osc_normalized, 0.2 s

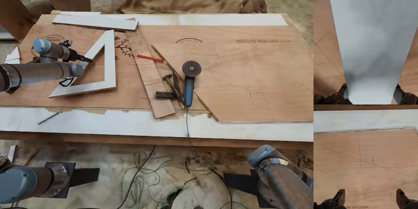R 367 -612 406, 46 -1 -89, 3 100 0, 87. L 774 560 56, 53 -20 -82, 36 93 0, 78. Camera 82 1 754, 43 4 -90, 3 -100 -3

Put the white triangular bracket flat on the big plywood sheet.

[0.000, 0.000, 0.000, 0.000, 0.000, 0.000, -0.99, 0.019, -0.102, 0.087, 0.000, 0.000, 0.000, 0.15]
